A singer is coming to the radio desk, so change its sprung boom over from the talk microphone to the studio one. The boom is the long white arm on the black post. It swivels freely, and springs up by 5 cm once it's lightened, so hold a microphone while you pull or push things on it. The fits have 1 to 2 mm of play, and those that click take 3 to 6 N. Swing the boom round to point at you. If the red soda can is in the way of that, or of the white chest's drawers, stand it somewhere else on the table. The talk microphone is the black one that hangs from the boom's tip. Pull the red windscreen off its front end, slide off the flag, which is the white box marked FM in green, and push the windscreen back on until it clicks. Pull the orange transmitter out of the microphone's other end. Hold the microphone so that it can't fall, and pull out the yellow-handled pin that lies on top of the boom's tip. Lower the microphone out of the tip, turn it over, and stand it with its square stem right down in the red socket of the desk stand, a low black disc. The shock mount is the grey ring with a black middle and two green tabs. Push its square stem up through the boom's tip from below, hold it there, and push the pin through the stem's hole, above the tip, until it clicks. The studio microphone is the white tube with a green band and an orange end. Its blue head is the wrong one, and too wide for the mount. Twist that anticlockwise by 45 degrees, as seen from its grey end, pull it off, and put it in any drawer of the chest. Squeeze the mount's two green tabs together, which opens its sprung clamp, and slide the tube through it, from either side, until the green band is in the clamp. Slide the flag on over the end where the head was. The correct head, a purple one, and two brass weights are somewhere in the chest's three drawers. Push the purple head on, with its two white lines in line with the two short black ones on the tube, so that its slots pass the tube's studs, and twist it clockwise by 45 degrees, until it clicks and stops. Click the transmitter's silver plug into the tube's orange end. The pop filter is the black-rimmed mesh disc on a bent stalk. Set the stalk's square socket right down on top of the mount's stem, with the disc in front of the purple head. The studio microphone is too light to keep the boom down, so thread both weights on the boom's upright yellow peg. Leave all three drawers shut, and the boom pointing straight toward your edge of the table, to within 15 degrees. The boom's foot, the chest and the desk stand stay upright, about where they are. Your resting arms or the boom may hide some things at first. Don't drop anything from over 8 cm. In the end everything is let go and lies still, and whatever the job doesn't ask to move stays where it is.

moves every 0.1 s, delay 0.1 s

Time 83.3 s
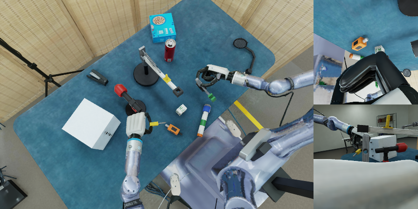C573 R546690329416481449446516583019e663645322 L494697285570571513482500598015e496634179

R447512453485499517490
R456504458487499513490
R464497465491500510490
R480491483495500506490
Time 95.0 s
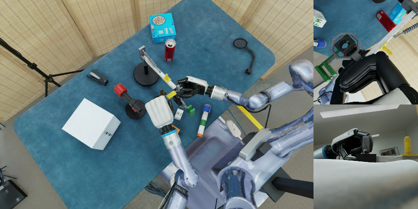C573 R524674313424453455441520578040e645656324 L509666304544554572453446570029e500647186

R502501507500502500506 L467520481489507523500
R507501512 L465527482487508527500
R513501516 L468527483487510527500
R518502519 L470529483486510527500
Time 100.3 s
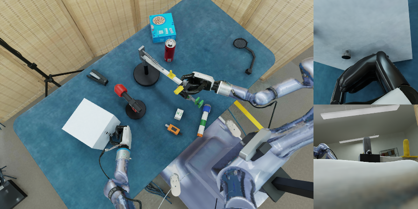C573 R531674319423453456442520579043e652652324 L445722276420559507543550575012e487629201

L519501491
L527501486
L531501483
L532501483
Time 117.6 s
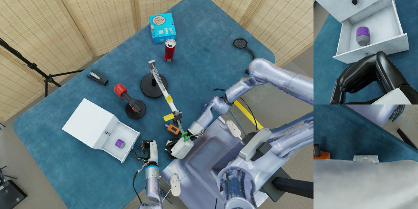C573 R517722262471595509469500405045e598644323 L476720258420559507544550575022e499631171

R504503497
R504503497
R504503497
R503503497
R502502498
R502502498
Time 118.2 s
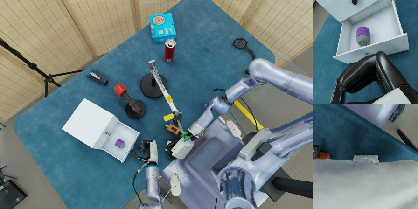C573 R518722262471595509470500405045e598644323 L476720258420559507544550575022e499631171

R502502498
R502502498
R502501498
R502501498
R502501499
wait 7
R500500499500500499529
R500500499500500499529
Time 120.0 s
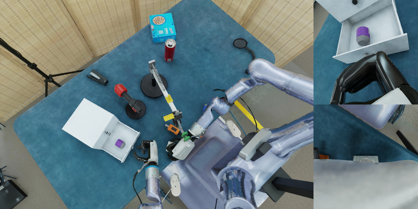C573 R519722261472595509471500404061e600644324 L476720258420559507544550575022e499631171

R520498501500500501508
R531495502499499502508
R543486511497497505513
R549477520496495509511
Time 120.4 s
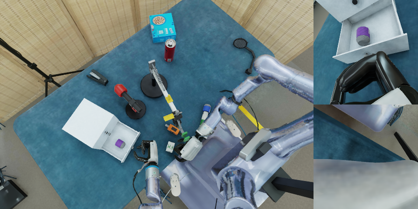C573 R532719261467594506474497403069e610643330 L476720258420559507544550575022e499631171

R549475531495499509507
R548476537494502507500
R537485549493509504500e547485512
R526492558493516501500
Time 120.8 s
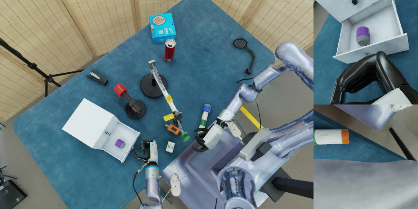C573 R550709276456590499473486405072e630639337 L476720258420559507544550575022e499631171

R511502563493523497500
R501508564494526496500
R491510562495529495500
R487511558495530495500
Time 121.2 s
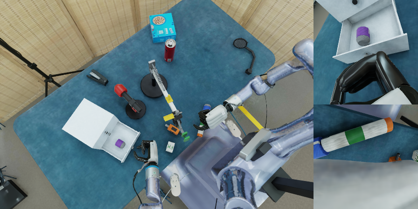C573 R551711301462592506440481422072e644640335 L476720258420559507544550575022e499631171

R483511551495530497500
R480511546496531498500
R477508538497531500500
R475506533498531501500
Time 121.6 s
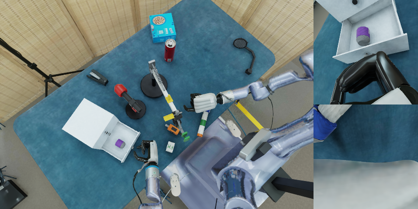C573 R543715321469593519413480456072e650652322 L476720258420559507544550575022e499631171

R470505525500529500500
R466505518502526499500
R466508507506513493500
R480506499501505492500
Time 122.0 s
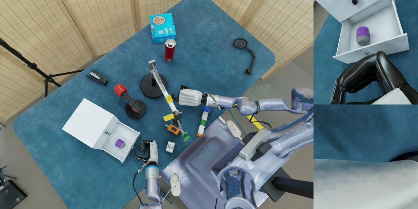C573 R531716330480590537403485484072e646669302 L476720258420559507544550575022e499631171

R477510497503501486500e461489542
R474513491508494479500e446473565
R475520487512487472500e431457576
R483521489512486472500e435454564
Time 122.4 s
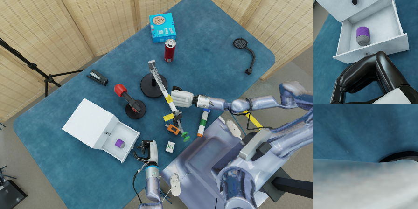C573 R523718328491590544402501479072e633666311 L476720258420559507544550575022e499631171

R489515494511488478500e445458543
R495505499505495490500
R498500501501499497500
hold
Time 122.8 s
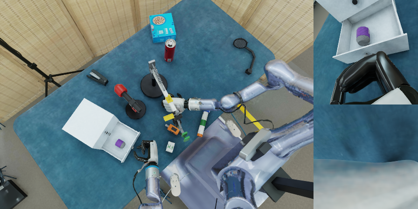C573 R520722327504586551407522470072e619655324 L476720258420559507544550575022e499631171

hold
hold
hold
R496501505
R493503509
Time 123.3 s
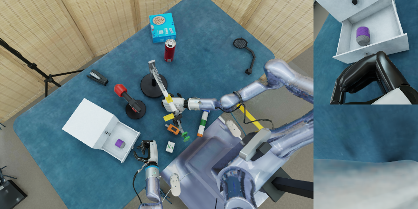C573 R520722327504586551407522470072e618654325 L476720258420559507544550575023e499631171

R492502511
R491501509
R490500512
R490499515
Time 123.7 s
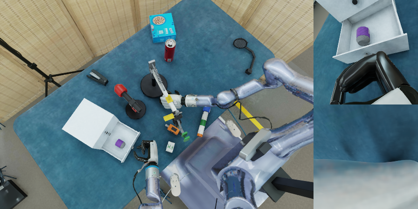C573 R516723331504586551408522469072e616653325 L476720258420559507544550575023e499631171

R490499522e489490505
R500500500500500500500
R500500500500500500500
R501505493496500500500
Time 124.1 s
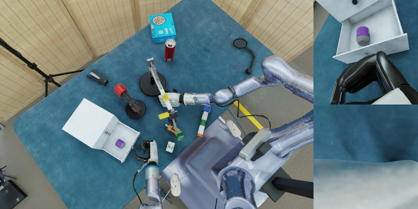C573 R515723330503587549408521468073e614652326 L476720258420559507544550575023e499631171

hold
R501500497
hold
hold
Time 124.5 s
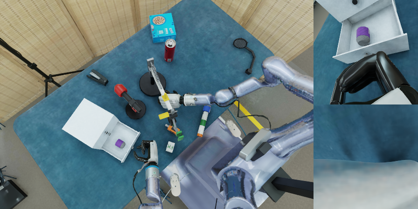C573 R515723331503588548408521468073e614652326 L476720258420559507544550575023e499631171

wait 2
R499498501
R498495503
R497495504
R497498505
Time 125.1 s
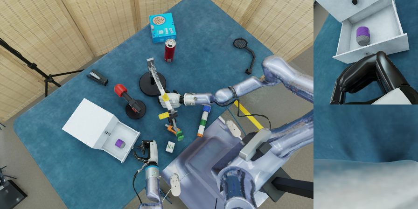C573 R515722332503588548408521468073e614651327 L476720258420559507544550575023e499631171

R497499505
R497499505
R496499505
R495499507e493493502
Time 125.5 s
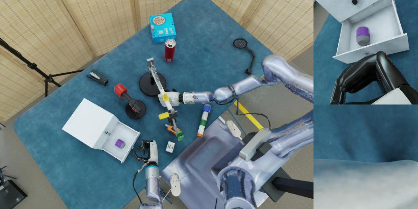C573 R514723333503588548408521468073e613650327 L476720258420559507544550575023e499631171

R495499509e492493503
R495497512
R496497515
R496498516
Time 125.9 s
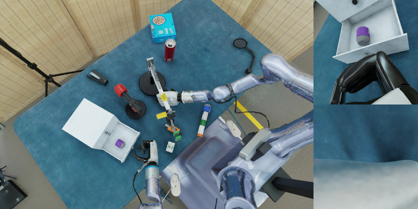C573 R512723334503588547408521466073e611649327 L476720258420559507544550575023e499631171

R496497518
R496497518502503500500
R497498518502503500500
R497498518
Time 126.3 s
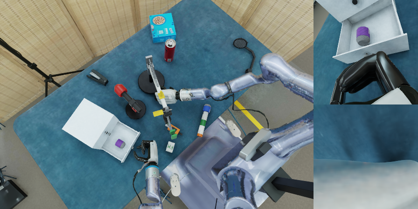C573 R510723336503588547408521466073e610648327 L476720258420559507544550575023e499631171

R497498518
R497498518
R497498517
R497498517
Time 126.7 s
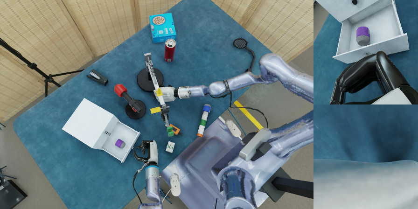C573 R509723340503588547408521466073e609648327 L476720258420559507544550575023e499631171

R497498517
R497498518
R498498518
R498498517
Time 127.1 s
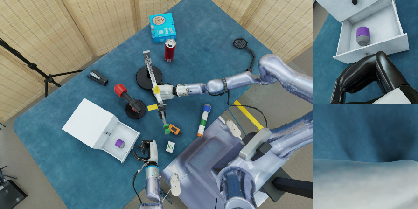C573 R507723342503588547408521466073e608649326 L476720258420559507544550575023e499631171

R498498517
R498498517
R499498514
R501498511
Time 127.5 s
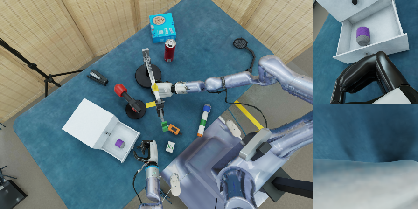C573 R506723345503588547408521467073e607649325 L476720258420559507544550575023e499631171

R501498509
R501498509
R502498509
R502498509
R501498509
R501498509
R501498509
R502498509
R502498509
R501498509
R501498509
R499498511
R497498513
R496498514
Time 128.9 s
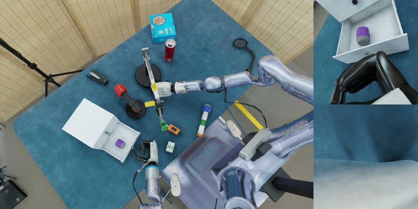C573 R505723346503588547408521467073e606650324 L476720258420559507544550575023e499631171

R496498513
R499498511
R501498509
R501498509
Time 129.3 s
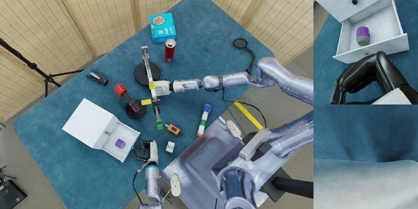C573 R504723347503588547408521467073e605650323 L476720258420559507544550575023e499631171

R501498509
R501498508
R501498508
R501498508
R501498508
R501498508
R501498508
R501498508
R501498508
R501498508
R504498505 L509496508498502498500
R507497501 L517492515496504497500
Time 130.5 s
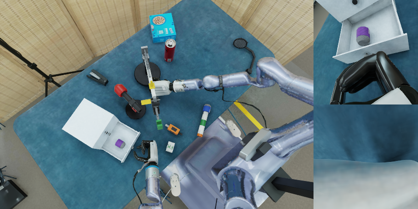C573 R504722347503588548408521467074e606649324 L477720259420560507545551574023e499630172

R517493495 L534484527494509495510
R525490489 L547481533491512493510
R533478503 L557480535490513492512
R536465519 L560483531489514492509
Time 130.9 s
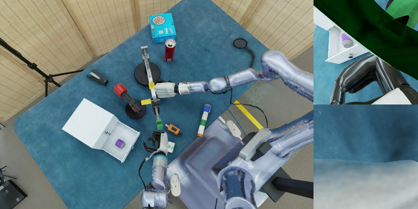C573 R513717343503588547408521467074e612643331 L495713271428568510559554560032e494629179

R530467527 L562489529490515491511
R522475522 L562492529491516491509
R511488510 L564496527491518492511
R503497504 L565499526491520492509
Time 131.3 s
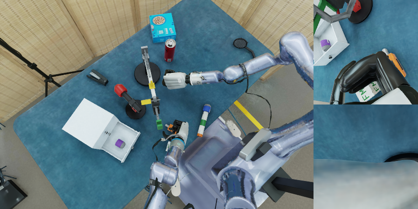C573 R522706352504587549407521469074e620633339 L520709283440579515577551537042e488628198

L565501520491522492511e494484572
L566500517492522493509e503490567
L566502517492522493506
L565505519492523493500
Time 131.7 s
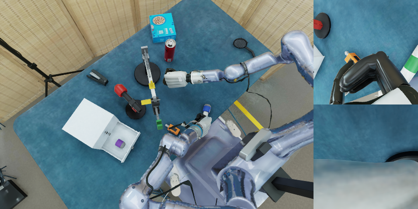C573 R522706352504587549407521469074e621632339 L547710291455586524589546503049e490628226

L557513526492521494500
L552519533493521496500
L536518527495515498500
L524513518496509498500
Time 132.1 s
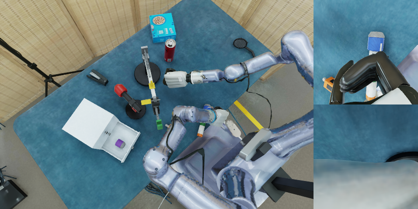C573 R522707352504587548407521469074e621632339 L567716304467590528588540474050e502635246

L510508508497504499500
L505502502
hold
hold
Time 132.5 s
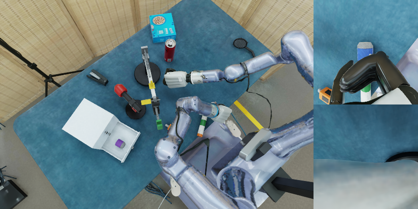C573 R522707352504587548407521469074e621632339 L570718306469591527587539470050e509638251

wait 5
L499505503
L499509505
L498513508
L498515511
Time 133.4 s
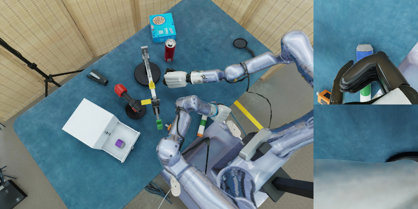C573 R522707352504587548407521469074e621632339 L569721308469591528587539470050e511639252

L498512508
L499508505
L500504503500500500460
L500501501500500500460e500494503
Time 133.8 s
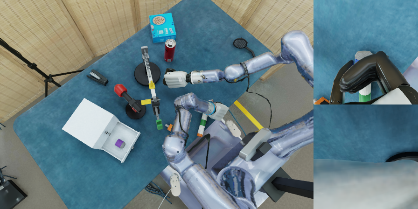C573 R522707352504587548407521469074e621632339 L569724311469591527587538470035e515640254

L500501500500500500471e498493503
L498501500500500501470
L498501501500499501470
L498501501
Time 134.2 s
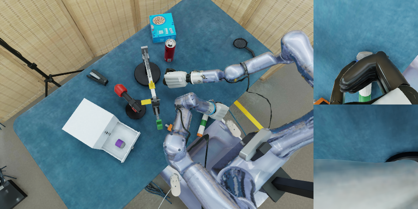C573 R522707352504587548407521469074e621632339 L570724311470591527588538470035e515639255

L497501501
L497501501
L498501501
L498501501
L498501501
L498501501
L498501501
L498501501
L498501501
L498501501
L498501501
R509500508 L498496501
R518500516 L498492501
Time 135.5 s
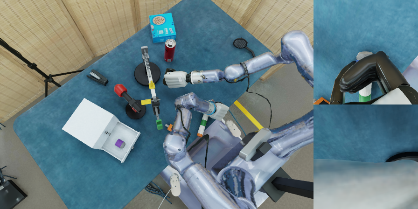C573 R522707352503588548408521468074e624632339 L569724311469591527587538470035e514638255

R535500534 L499481501501498499490
R546499544 L499473500500496497490
R554501550 L496476503499487492490
R553501548 L494482505499479488490
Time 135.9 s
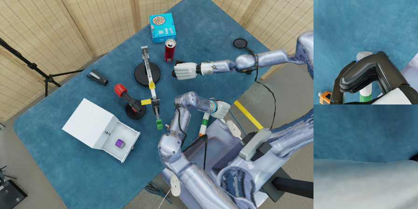C573 R539706368503587548408521468074e639635338 L568716311471593523592534478035e508636252

R541501535 L489484507498476486490
R528501523 L487483508498475485490
R512500508e509509493 L486482509497474485490
R505500504e504506496 L486482507497474485490e483503472
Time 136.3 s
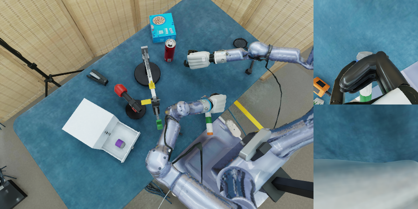C573 R551707379504588547407521469074e649639335 L564710314485598511598514513035e500639240

L486484503497474486490
L486487498496474486490
L484488496497475485490
L481489495497475484490
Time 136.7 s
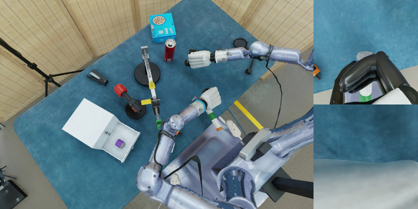C573 R551707379504588548407521469074e650640334 L558703314504600503588495548035e495641227

L479492496496475484490
L479493498496475484490
L483494501497475483490
L487495503497476483490
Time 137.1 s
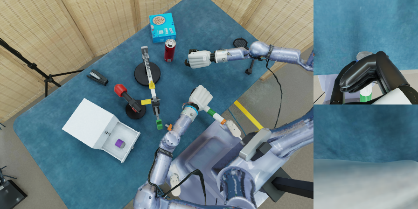C573 R551707379504587548407521469074e650640334 L549701314526597504562481576035e495646215

L494497502497483487490
L497498502498488491490
L500498501499494495490
hold
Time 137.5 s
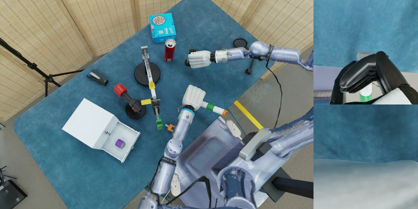C573 R551707379504587548407521469074e650640334 L547700315537592507543476587035e497650209

hold
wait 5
Re497489507
Re494477513
R501501499497501500500e490473514
